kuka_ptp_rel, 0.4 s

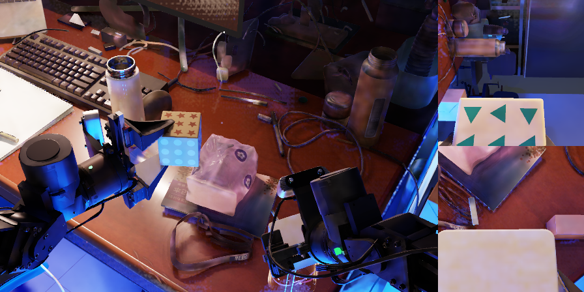R joints 30 79 52 -21 4 2, 336 -129 108, 59 27 -76, 42 -91 1, 86. L joints -21 85 44 43 22 -90, 401 77 240, 73 -69 -1, 1 0 100, 56. Camera -129 -36 719, 74 5 -68, 7 -100 0

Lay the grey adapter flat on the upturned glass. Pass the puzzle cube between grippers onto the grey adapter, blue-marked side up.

R: PTP_REL {A1 0.76, A2 -8.61, A3 1.83, A4 -9.90, A5 -0.10, A6 1.50}
R: GRIP(87.8)
L: PTP_REL {A1 -0.05, A2 -0.12, A3 0.03, A4 -0.35, A5 -0.07, A6 0.08}
L: GRIP(42.6)
